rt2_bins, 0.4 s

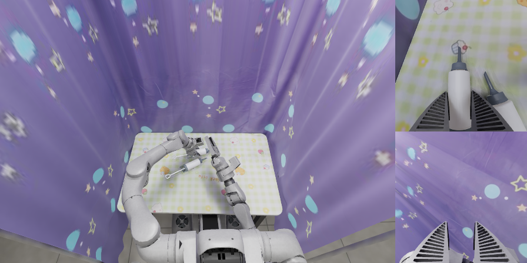R 560 -5 326, 86 38 34, 48 -38 -79, 51. L 667 59 31, 28 -32 -90, -96 -19 -23, 43. Camera -117 48 1255, 62 1 -78, -2 -100 -3

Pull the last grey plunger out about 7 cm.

0 128 128 128 128 128 128 145 128 128 127 128 128 128 170
